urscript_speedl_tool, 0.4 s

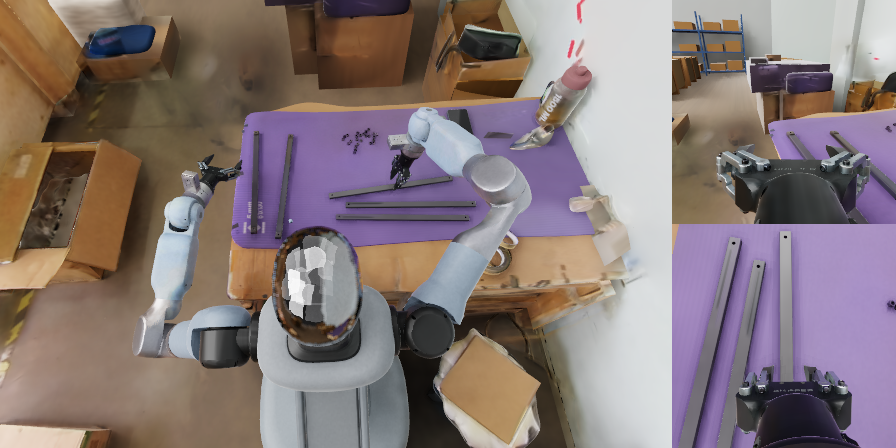R 194 1089 737, -19 98 -2, -17 -1 99, 46. L -390 992 787, 22 30 93, 97 0 -23, 103. Camera 1111, -1 89 46, 100 1 0

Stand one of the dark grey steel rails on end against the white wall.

speedl(in_tool([0.002, -0.001, 0.008, 0.00, -0.01, 0.01]), a=5) # right
rq_move(250) # right
speedl(in_tool([0.000, 0.000, 0.000, 0.00, 0.00, 0.00]), a=5) # left
rq_move(0) # left
